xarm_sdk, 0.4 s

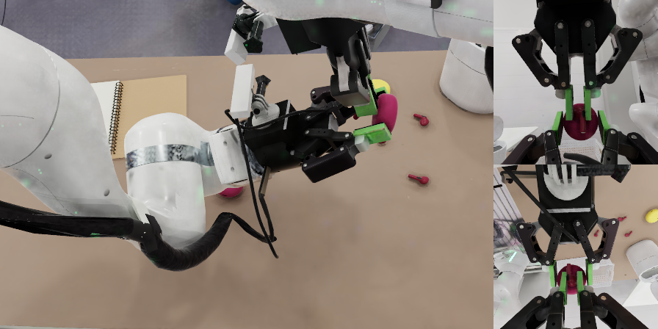R 406 -60 279, -3 -34 -94, 99 -11 1, 16. L 402 -81 259, -9 -87 48, -99 10 0, 49. Camera -12 18 694, 61 10 -78, 7 -99 -8
right.set_servo_cartesian([405.9, -60.4, 279.3, 179.6, 19.7, 83.8])
right.set_gripper_position(164)
left.set_servo_cartesian([402.2, -81.3, 259.3, 0.0, -61.3, 84.0])
left.set_gripper_position(511)

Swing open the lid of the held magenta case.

right.set_servo_cartesian([403.9, -66.5, 286.0, 179.7, 19.3, 84.0])
right.set_gripper_position(4)
left.set_servo_cartesian([402.0, -81.6, 259.2, 0.0, -61.3, 84.0])
left.set_gripper_position(96)
